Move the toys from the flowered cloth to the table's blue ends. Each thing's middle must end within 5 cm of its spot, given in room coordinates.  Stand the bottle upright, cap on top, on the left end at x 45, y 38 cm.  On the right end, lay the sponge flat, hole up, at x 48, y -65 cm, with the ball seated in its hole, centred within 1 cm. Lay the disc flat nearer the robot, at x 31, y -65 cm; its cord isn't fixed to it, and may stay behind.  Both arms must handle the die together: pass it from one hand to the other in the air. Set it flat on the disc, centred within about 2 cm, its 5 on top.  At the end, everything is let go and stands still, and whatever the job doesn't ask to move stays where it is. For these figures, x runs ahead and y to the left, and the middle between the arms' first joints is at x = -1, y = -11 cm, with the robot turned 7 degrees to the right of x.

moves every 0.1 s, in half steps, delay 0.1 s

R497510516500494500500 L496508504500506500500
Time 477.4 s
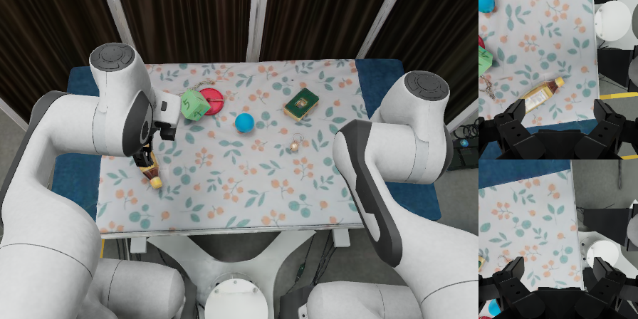C567 R574712336500600498491498400085e565624220 L449709346499600499492498400085e439625229

R492520534500490500500 L492516505500510500500
R486534557500482500500 L487530511502520502500
R481548575498476500500 L481542515502526502500
R479550577496474500500 L479548517502526502500
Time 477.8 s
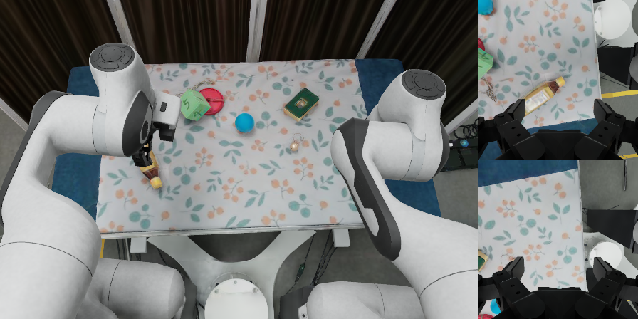C567 R573714340500600500495500400085e565623224 L448710347499600499488499401085e439624230

R479554583496474500500 L477552517502528502500
R479554587496472500500 L479554517502530502500
R481554589496472500500 L479554517502532502500
R480554591496470500500 L479556517502534502500
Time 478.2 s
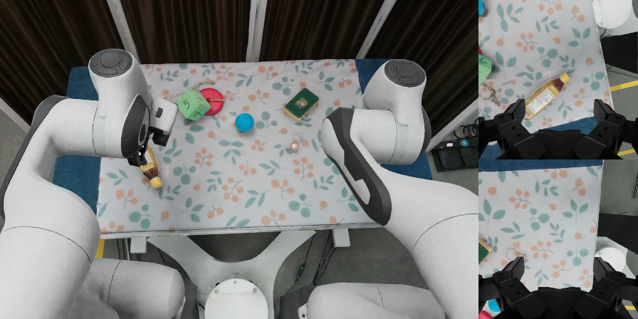C567 R570721351500600500508500400085e567618238 L445716349498600500476500403085e439623233

R480556593496470502500 L479556519502534502500
R480556593496470502500 L479556519502534502500
R480558593496472502500 L481556519502534502500
R478558595498472502500 L481556517502534504500
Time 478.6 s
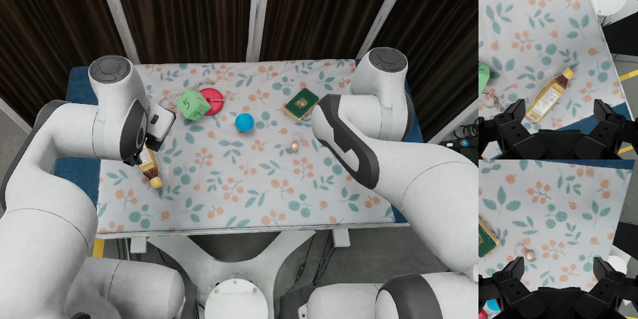C567 R568728363501600500522500402085e567616254 L442723352498600501461500408085e438621238

R478558593498472502500 L481556517502534504500
R478558595498472502500 L481556517502534502500
R478558595498472502500 L481556517502534502500
R478558593498472502500 L479556517502534502500
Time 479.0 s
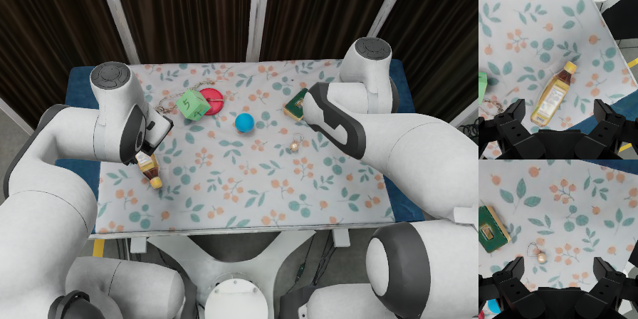C567 R565735375501600500535500406085e566618270 L439730354497600502448500415085e437619243

R476560595498472502500 L479556517502534502500
R476560595498472502500 L481556517502534502500
R474560595498472502500 L481556517502534502500
R474560597498472502500 L481556517502534504500
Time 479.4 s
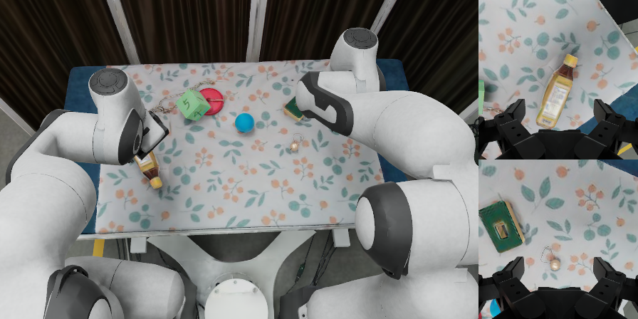C567 R563743388501600500547500412085e565622284 L436736357496600504435501424085e436618249

R474562597498472502500 L481556517502534504500
R474560597498472502500 L481556517502534502500
R476560595500472502500 L481554517502534502500
R479556587500474502500 L481552515502530502500
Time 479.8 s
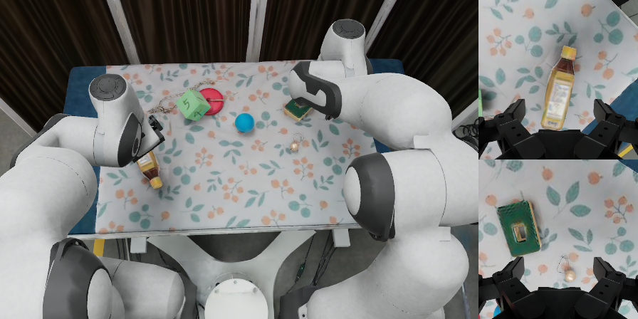C567 R560750400501600500558500419085e564628296 L433743359496600506424501434085e436617256

R481552577500476502500 L483546513502528502500
R484544567498480502500 L487540511502524502500
R489534551498486502500 L492530507500518502500
R491528544498488502500 L494526506500516502500
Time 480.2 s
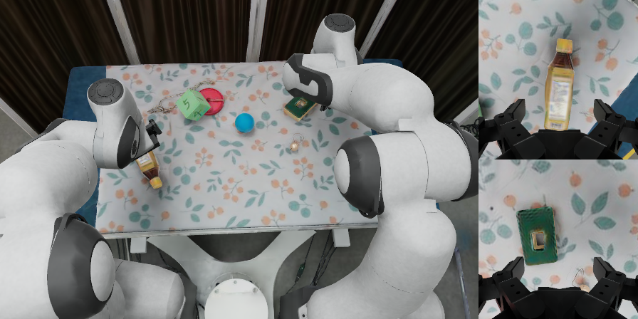C567 R557756410500600501566500425085e564634306 L430748361496600507417501444085e436617263

R494524534498488502500 L496522506502514502500
R494520530498490500500 L494518508502512502500
R495520524498490500500 L494518508502512502500
R497518522496492500500 L494518506502510502500
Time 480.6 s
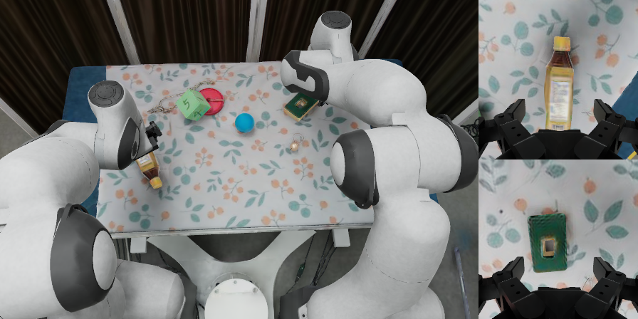C567 R556758415500600502570501428085e563638310 L430750361496600507415501448085e436616265

R497520520496492500500 L494518506502510502500
R499520520496492500500 L494518506500510502500
R499518516496492500500 L496516504500510502500
R499514510496494500500 L496512504500508502500
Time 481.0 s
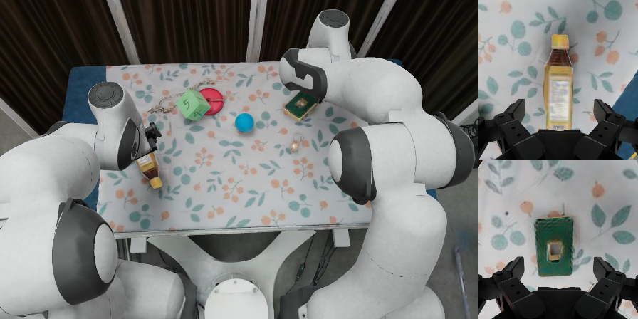C567 R555760417500600502571502430085e563640312 L429752362496600507413500450085e436616267

R502510504496494500500 L498510506502506502500
R502508502496496500500 L498508506
R502506500 L498508504
R502508500 L498508504
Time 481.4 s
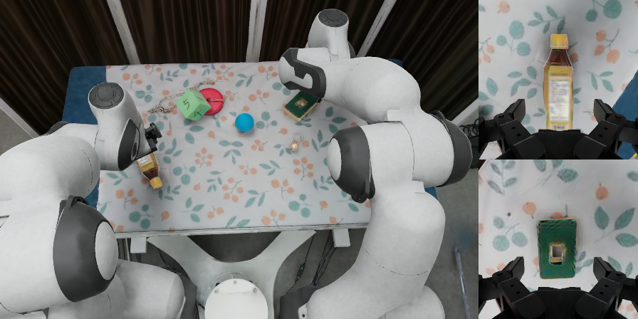C567 R555760418499600502572502431085e563641313 L429752362496600508413500451085e436617267

R502508498 L498508502
R502508498 L498508502
R502508498 L498508502
R502508498 L498508502
R502508498 L498508502
R502508500 L498508502
R504506500 L500506500
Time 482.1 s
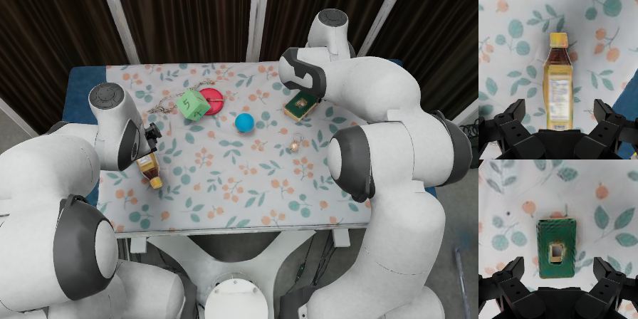C567 R555761418499600501573501431085e563641313 L429752362496600508412500452085e436617268

R502502502 L500504500
hold
hold
hold
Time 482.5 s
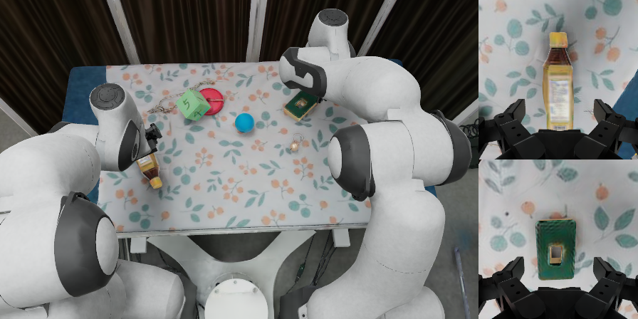C567 R555761418499600501573501431085e564641314 L429753362495600508412500453085e436617269

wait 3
R496516500 L498522506500498500500
R490532499 L497544512
R488552499 L495572516498496500500
R488562501 L495588516498494500500
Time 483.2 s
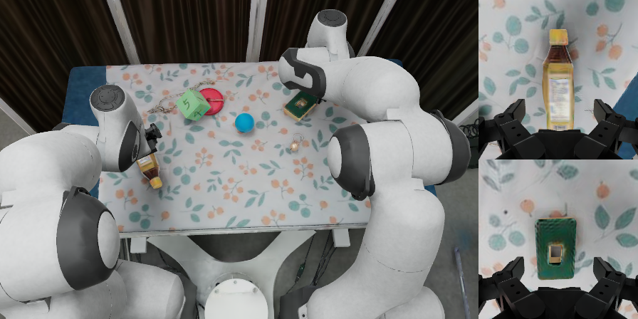C567 R555763418499600499573500432085e563642315 L428755364495599509412500453085e436617272

R492550505 L497574514496494498500
R496548508 L497570514
R495542510 L497560516
R497538512 L497552516
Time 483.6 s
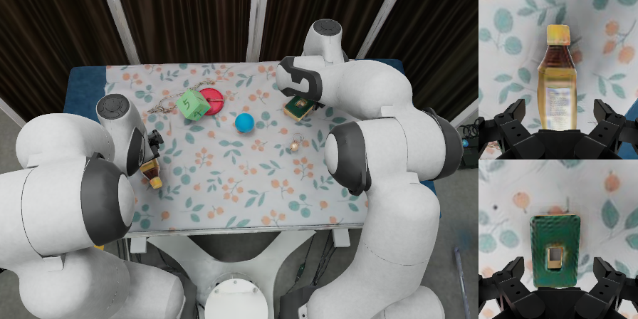C567 R554771417499600498574499432085e563646318 L428766364495600508413500451085e439619284

R497528512 L499540512
R497524510 L503536512
R497520510 L505530512
R497518510 L505528512
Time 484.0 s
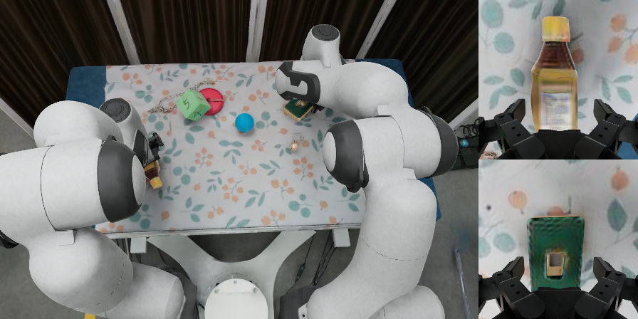C567 R554776417499600498574499432085e563648320 L427772365495600508413500451085e441621292

R497518510 L505526510
R497518510 L504526508
R497518510 L502524508
R498518508 L500524508
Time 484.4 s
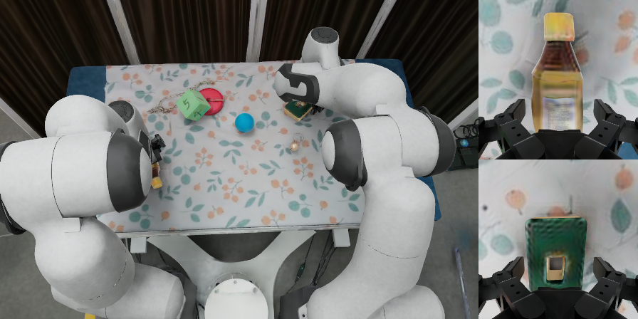C567 R554778417499600498574499432085e563649320 L427775365495600508413499452085e442623297

R498514508 L500518508
R498508508 L500512508
R498504508504504498500 L502508506
R497502510504504498500 L502504506
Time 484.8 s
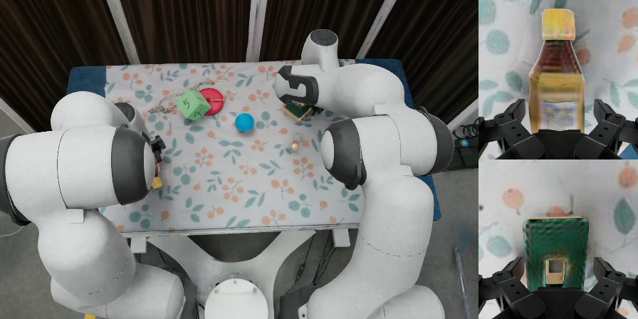C567 R553780417499600498574500433085e563650321 L427778366495600507413499451085e442624299

R498502508 L502502506
R498502506 L500502504
R498502504
R498502504
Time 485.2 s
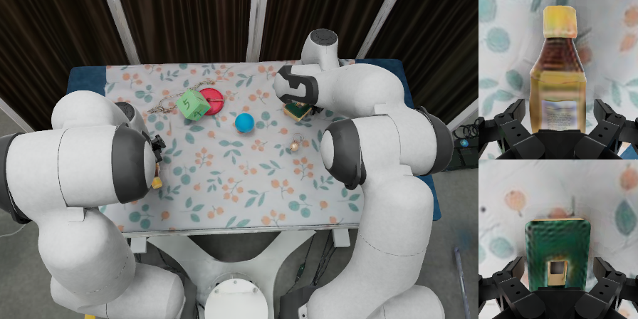C567 R553780418499600499574500432085e563650321 L427778366495600508413499451085e442624300

R498502504
R498502504
R498502504
R498502504
hold
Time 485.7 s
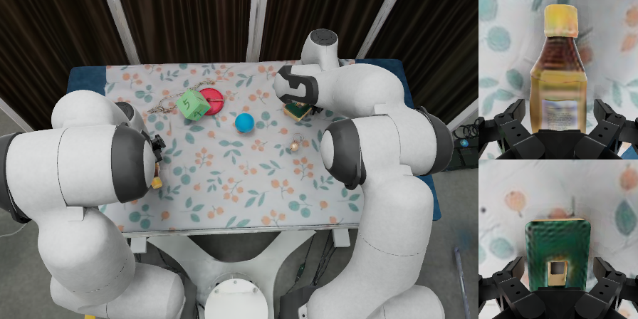C567 R553780418499600499573500432085e563650321 L427778366496600508413500451085e442624300

hold
hold
hold
R504500498
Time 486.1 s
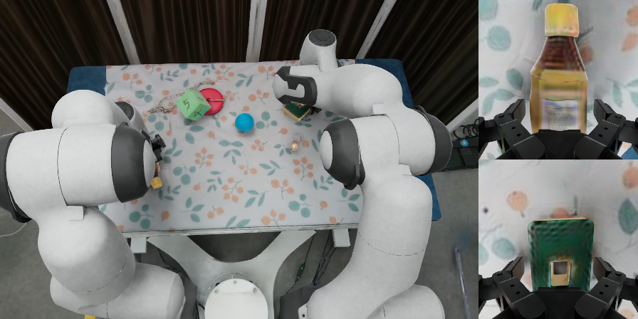C567 R553780418499600500573500431085e563651322 L427778366496600508413500450085e442624300

R504500498
hold
hold
hold
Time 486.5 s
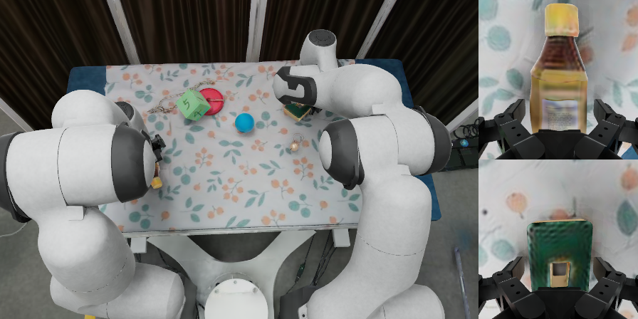C567 R553780418500600500572500431085e562651322 L427778366496600508413500450085e442624300

hold
R500500498500500500460 L502498500500500500460
R500500498500500500460 L502498500500500500460
R500500498500500500460 L502498500500500500460
R500500498500500500460 L502498500500500500460
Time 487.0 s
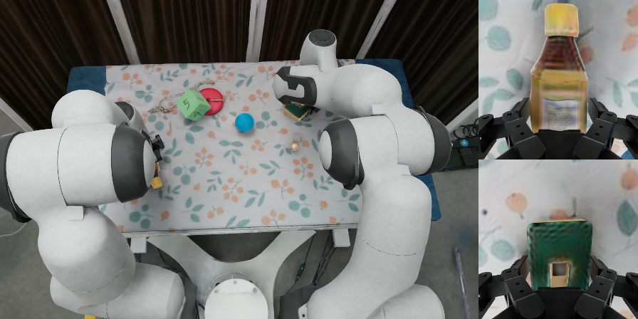C567 R553780418500600500572500431067e562651322 L427778366496600508413500450067e442624300

R500500498500500500460 L502498500500500500460
R500500498500500500460 L500500498500500500460
R500500498500500500460 L500500498500500500460
L500500498500500500460
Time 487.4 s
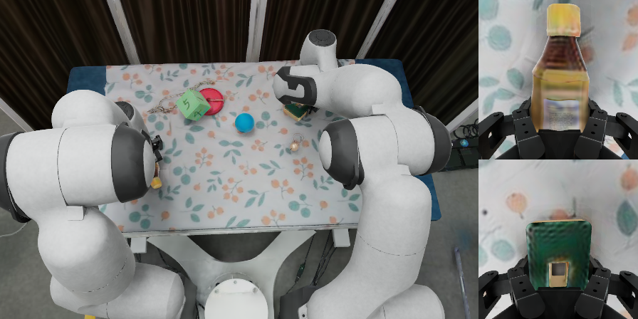C567 R553780418500600500573500431062e562651321 L427778367496600508413500450057e442624300

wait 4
R500486498 L500478498498502500490
R500472498 L500456498
R504446496 L500434498484510503490
R508420495 L500414498470516502490
R527404484 L502400504462518504490
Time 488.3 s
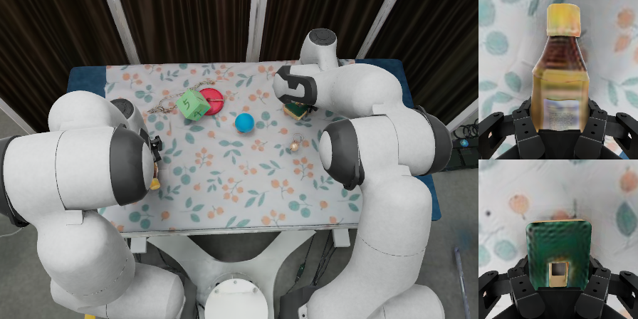C567 R553778419500600501572501431062e563649321 L427776365495600502411497454057e442623298

R546398471 L501394510460520506490
R571416458 L493404510459522508490
R587436449496498502490 L486418507457524507490
R571460452494496504490 L484442505468520506490
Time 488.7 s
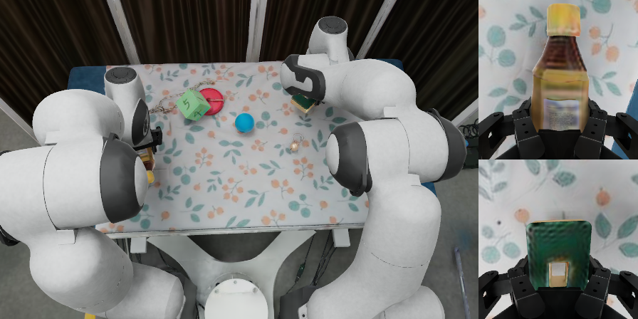C567 R559767419501600503572501430062e564644316 L428765365494598482407488465057e441621292

R571478450494496504490 L474450506467520508490
R571486450494496504490 L466456506463522508490
R553488457496496504490 L468462506467518508490
R561486458498496506490 L459462512465520510490
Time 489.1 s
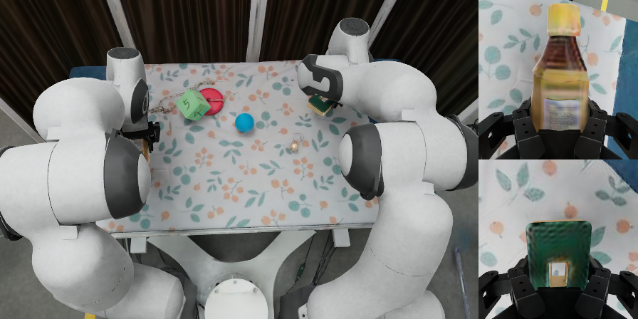C567 R571765414502600501571499430062e568640312 L426758364491594466404483477057e442622295

R569484460500496506490 L449460511463522510490
R554484465500496506490 L453462509467518510490
R562484464500496506490 L441460510465520510490
R566484462500496506490 L429458510461522512490
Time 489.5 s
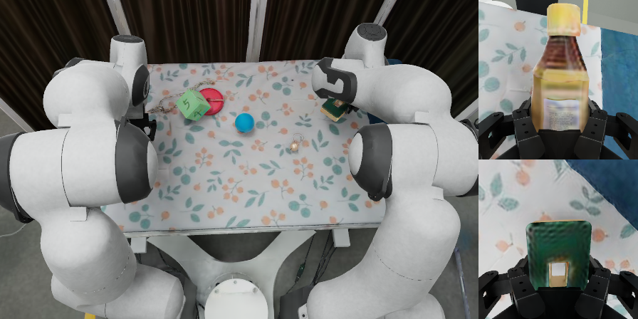C567 R582765410502600500572498430062e572638311 L422755364486587453403479489057e443625301

R550484469502496506490 L433462510467518510490
R558484467502498506490 L423462511465518510490
R564484466502498506490 L413460511461520512490
R550484469502498506490 L423462507465516510490
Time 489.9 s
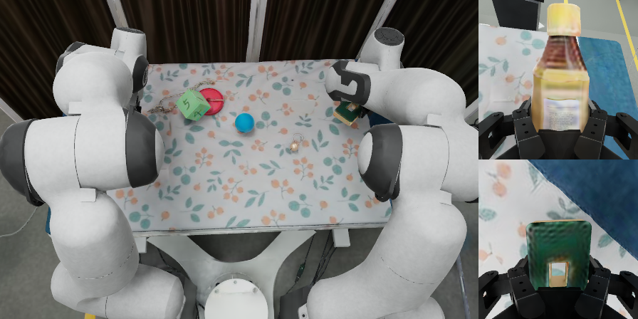C567 R592765406502600500572498430062e575637309 L415753364479579442403476502057e444628308

R558484467502496506490 L421462509463518512490
R564486466502496506490 L419462509459520512490
R550486471502496506490 L431464508465518512490
R560486468502498506490 L427462510463518512490
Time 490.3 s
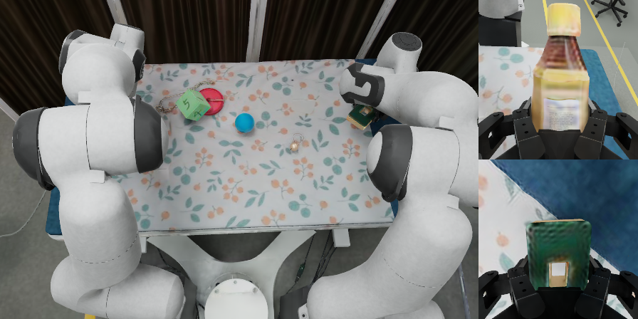C567 R602764403503600500572498431062e578636307 L406751364472568432404476515057e444634315

R564486466502498506490 L423460509459520512490
R550486473502498508490 L433458510465516512490
R558486469502498508490 L427458512463518512490
R564486468502496506490 L423456511461520514490
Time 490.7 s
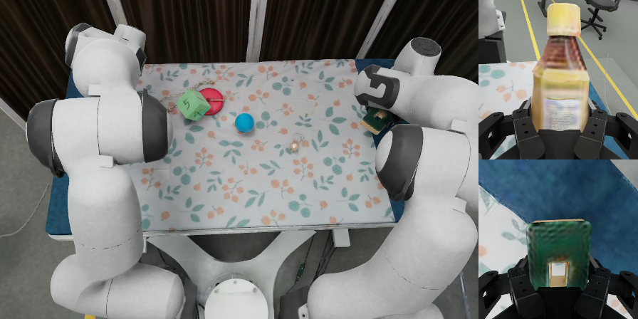C567 R613764399502600499572498430062e581636306 L398750364465556425406478528057e445640322

R550486473502496506490 L433456508465516512490
R556486471502496506490 L429454510463518514490
R562488470502496506490 L423452509459520514490e482542535
R548488475502498506490 L433452510465516514490e478534527
